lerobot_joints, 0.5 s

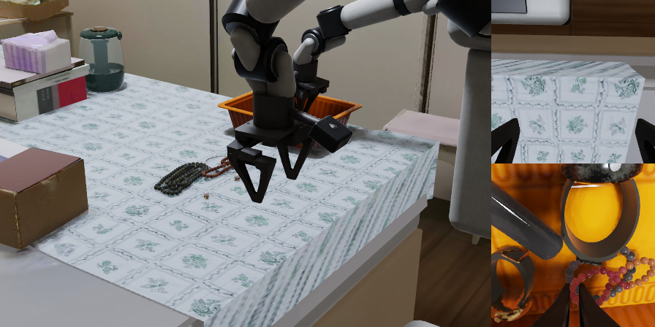R joints -48 36 -51 -55 -20 10 -62, 549 -334 37, 8 -4 -100, 99 -7 9, 7. L joints -36 113 -49 -147 -53 -48 -39, 213 271 176, -2 -1 -100, -4 100 -1, 89. Camera -327 1080 616, 54 -74 -39, -81 -59 0
{"right_j1.pos": -47.9, "right_j2.pos": 36.0, "right_j3.pos": -50.6, "right_j4.pos": -55.2, "right_j5.pos": -20.3, "right_j6.pos": 10.5, "right_j7.pos": -61.6, "right_grip.pos": 8, "left_j1.pos": -35.6, "left_j2.pos": 113.3, "left_j3.pos": -48.9, "left_j4.pos": -147.0, "left_j5.pos": -53.3, "left_j6.pos": -47.9, "left_j7.pos": -38.9, "left_grip.pos": 99}

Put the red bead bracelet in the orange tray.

{"right_j1.pos": -47.0, "right_j2.pos": 35.0, "right_j3.pos": -49.7, "right_j4.pos": -53.7, "right_j5.pos": -21.7, "right_j6.pos": 9.0, "right_j7.pos": -60.5, "right_grip.pos": 21, "left_j1.pos": -35.6, "left_j2.pos": 113.3, "left_j3.pos": -48.9, "left_j4.pos": -147.0, "left_j5.pos": -53.3, "left_j6.pos": -47.9, "left_j7.pos": -38.9, "left_grip.pos": 99}
